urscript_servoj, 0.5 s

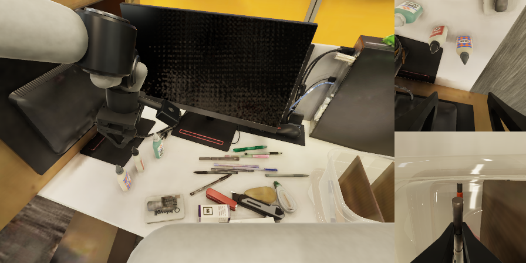R joints -63 96 -82 -98 -78 -61 -7, 228 -456 83, -14 4 -99, 26 97 0, 8. L joints -116 59 -108 -123 18 47 -64, 360 224 219, 1 26 -97, -100 3 0, 55. Torso joints 560. Base. Camera 61 60 538, 69 0 -72, 0 -100 0
servoj([-1.0924, 1.6679, -1.4341, -1.7066, -1.3609, -1.0582, -0.1283]) # right
rq_move(231) # right
servoj([-2.0179, 1.0211, -1.8858, -2.1400, 0.3185, 0.8261, -1.1236]) # left
rq_move(100) # left
set_torso([0.560])
set_base([0.000, 0.000, 0.0000])

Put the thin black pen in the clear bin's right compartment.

servoj([-1.0667, 1.6513, -1.4395, -1.6894, -1.3767, -1.0364, -0.1139]) # right
rq_move(246) # right
rq_move(97) # left
set_base([0.000, 0.000, 0.0001])
